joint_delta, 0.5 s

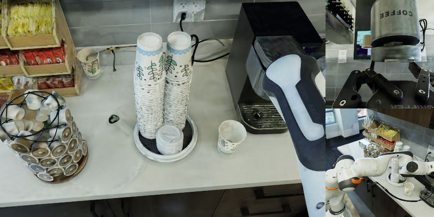R joints 92 -29 -109 -101 20 166 -52, 721 -342 347, 87 2 -49, -2 100 2, 81. Camera 147 -7 850, 60 3 -80, 4 -100 -1

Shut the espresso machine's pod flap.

R477483529461502538465499
